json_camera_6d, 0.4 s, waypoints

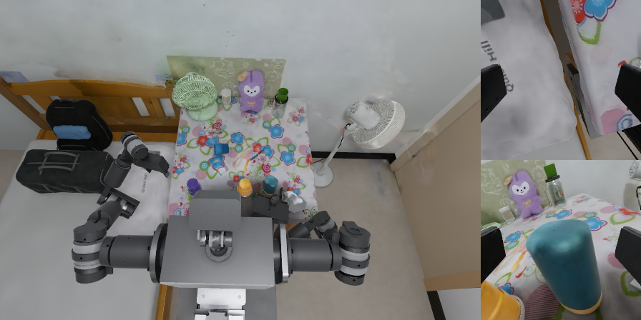R 145 125 1186, 15 -77 62, 93 32 17, 85. L -390 58 1236, 9 46 88, 95 23 -22, 86. Camera 1212, 2 -48 -88
{"right": {"position": [0.145, 0.125, 1.186], "rotation": [0.333, -0.548, -0.767, 0.930, 0.324, 0.172], "gripper": 0.085}, "left": {"position": [-0.390, 0.058, 1.236], "rotation": [0.304, -0.858, 0.415, 0.949, 0.231, -0.216], "gripper": 0.086}}

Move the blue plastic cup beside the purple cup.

{"right": {"position": [0.214, 0.066, 1.215], "rotation": [0.663, -0.442, -0.604, 0.690, 0.674, 0.264], "gripper": 0.086}, "left": {"position": [-0.286, -0.002, 1.256], "rotation": [0.647, -0.751, 0.132, 0.726, 0.555, -0.407], "gripper": 0.086}}
